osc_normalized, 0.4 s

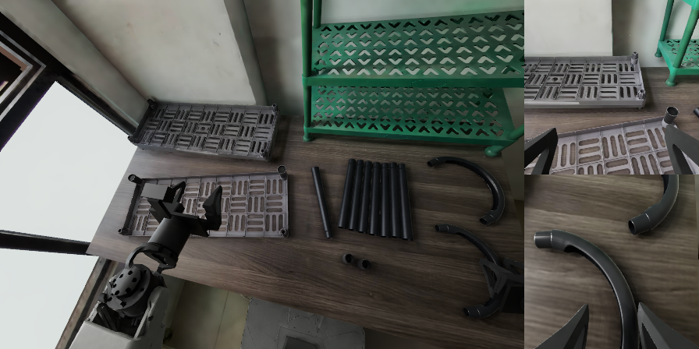R 430 -389 34, 69 13 -71, 18 -98 -1, 41. L 446 247 226, 93 1 -36, 0 -100 -1, 89. Camera 333 -2 623, 37 27 -89, 21 -96 -20

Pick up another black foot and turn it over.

[-0.040, 0.237, 0.287, 0.005, -0.022, 0.176, -0.01, 0.000, 0.000, 0.000, 0.000, 0.000, 0.000, -0.98]
